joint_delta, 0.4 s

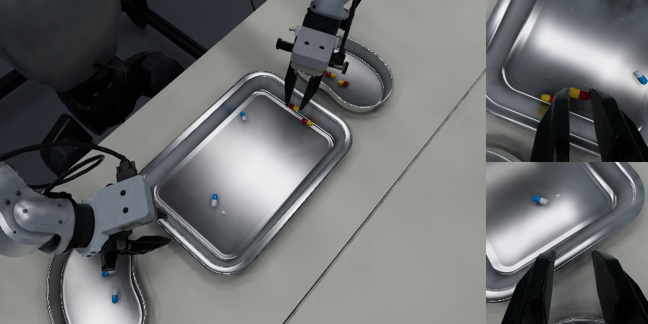R joints -33 -54 17 -16 31 58 41, 302 -125 50, 40 58 -71, 81 -58 -2, 29. L joints -56 64 -47 12 -35 32 -60, 318 142 50, 17 -60 -78, -93 -35 7, 16. Camera 483 -172 549, -29 33 -90, 77 64 -1

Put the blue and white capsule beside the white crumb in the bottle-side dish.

R463581526462502592418501 L525526537595481489534493
